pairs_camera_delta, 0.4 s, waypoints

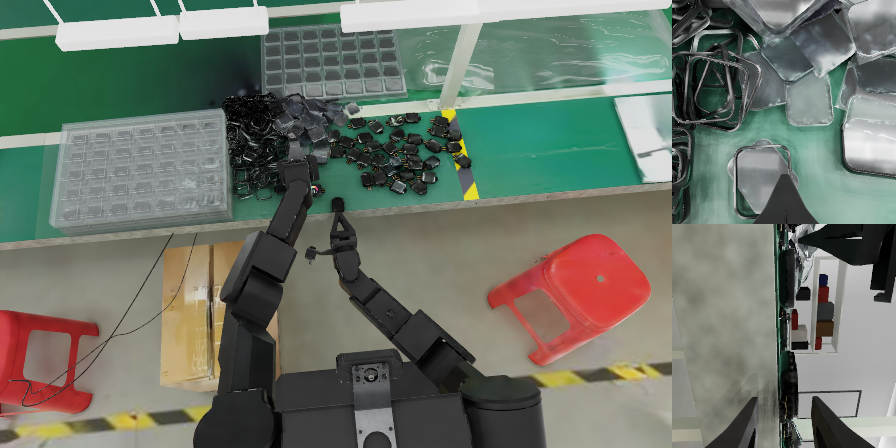R 8 -15 1264, -17 -91 37, 0 -38 -92, 29. L -101 -160 1291, -5 -25 97, 99 -14 2, 0. Camera 1165, -2 -38 -92

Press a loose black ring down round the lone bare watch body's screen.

R: position x=+0 y=+0 z=+0 rotation rx=+0.1 ry=+0.1 rz=+0.0 grip=+1 | L: position x=-14 y=+11 z=-7 rotation rx=+0.6 ry=-1.1 rz=+0.3
